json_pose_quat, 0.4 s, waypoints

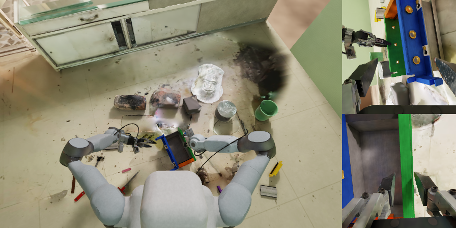R 412 -124 154, 24 11 -97, 42 -91 0, 31. L 386 116 202, -8 -90 -42, -6 43 -90, 85. Camera 46 15 1509, 41 -2 -91, 0 -100 2
{"right": {"position": [0.412, -0.124, 0.154], "rotation": [0.030, -0.968, -0.215, -0.128], "gripper": 0.031}, "left": {"position": [0.386, 0.116, 0.202], "rotation": [0.049, 0.002, -0.844, 0.535], "gripper": 0.085}}

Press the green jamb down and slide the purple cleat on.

{"right": {"position": [0.389, -0.143, 0.189], "rotation": [0.029, -0.977, -0.173, -0.121], "gripper": 0.032}, "left": {"position": [0.385, 0.116, 0.202], "rotation": [0.049, 0.002, -0.843, 0.535], "gripper": 0.086}}
